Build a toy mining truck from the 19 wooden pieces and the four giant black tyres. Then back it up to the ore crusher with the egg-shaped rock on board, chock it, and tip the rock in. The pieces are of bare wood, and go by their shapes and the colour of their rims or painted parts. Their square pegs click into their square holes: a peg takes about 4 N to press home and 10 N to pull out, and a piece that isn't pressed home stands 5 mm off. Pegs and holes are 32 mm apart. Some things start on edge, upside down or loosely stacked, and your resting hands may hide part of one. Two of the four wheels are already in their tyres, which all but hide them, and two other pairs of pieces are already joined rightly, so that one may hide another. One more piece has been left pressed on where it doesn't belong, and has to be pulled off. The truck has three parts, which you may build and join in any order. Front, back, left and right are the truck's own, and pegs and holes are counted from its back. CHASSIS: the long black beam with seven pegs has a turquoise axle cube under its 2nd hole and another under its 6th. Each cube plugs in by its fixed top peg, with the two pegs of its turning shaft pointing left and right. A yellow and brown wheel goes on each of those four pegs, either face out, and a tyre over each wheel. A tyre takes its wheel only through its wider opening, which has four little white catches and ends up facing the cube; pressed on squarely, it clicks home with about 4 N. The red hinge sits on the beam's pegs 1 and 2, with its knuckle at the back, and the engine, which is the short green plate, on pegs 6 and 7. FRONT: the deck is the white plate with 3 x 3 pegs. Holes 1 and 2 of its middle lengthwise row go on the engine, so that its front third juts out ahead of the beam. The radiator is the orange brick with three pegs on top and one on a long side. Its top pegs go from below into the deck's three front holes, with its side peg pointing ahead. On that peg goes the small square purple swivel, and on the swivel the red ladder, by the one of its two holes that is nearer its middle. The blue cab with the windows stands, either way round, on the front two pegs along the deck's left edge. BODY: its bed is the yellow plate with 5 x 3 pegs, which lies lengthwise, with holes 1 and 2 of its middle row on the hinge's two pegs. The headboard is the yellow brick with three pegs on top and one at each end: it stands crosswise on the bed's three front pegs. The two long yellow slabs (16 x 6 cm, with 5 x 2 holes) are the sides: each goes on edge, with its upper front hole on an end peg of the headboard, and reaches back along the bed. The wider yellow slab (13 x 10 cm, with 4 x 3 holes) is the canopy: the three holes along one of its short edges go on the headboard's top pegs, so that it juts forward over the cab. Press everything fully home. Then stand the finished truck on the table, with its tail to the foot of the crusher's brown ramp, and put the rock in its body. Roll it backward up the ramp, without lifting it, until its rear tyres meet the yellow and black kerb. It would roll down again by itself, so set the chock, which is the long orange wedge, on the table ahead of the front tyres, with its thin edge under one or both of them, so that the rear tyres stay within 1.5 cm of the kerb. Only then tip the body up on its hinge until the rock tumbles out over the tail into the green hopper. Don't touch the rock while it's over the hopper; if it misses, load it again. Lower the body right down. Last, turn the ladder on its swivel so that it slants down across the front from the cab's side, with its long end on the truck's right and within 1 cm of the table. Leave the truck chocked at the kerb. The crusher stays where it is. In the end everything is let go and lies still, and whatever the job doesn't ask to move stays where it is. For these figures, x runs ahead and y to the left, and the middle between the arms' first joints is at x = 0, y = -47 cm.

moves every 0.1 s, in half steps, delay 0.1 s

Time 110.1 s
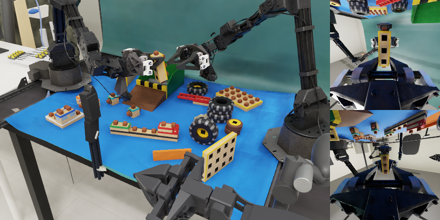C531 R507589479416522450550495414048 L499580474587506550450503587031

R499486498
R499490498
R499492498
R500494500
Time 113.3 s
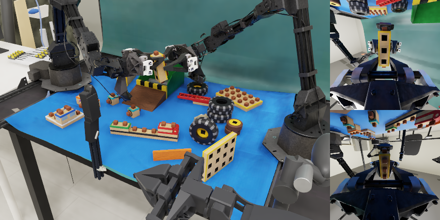C531 R497587473415520451550500414048 L499580474587506550450503587031

hold
hold
hold
R500500500501500502460
R500500500501500502460
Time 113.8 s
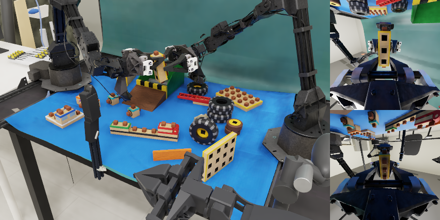C531 R497588473415520451550501414032 L499580474587506550450503587031

R500500500500500500467
R500498500500500500470
R500498500500500500470
R500498500500500500470
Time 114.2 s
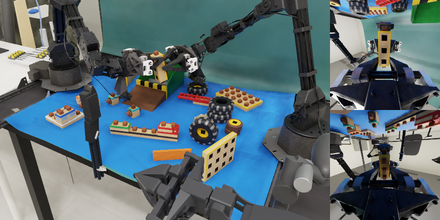C531 R497588473415520451550501414031 L499580474587506550450503587031

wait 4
L499500498500500500518
L499500498500500500518
L500500500499500498515
hold
hold
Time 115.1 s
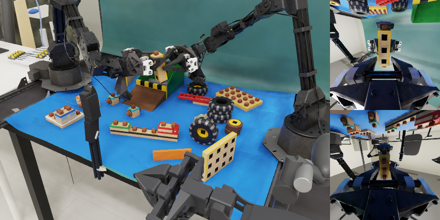C531 R497588473415520451550501414031 L499580474587505550450503587047

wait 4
L484502490
L472500483
L466500479
L477500486
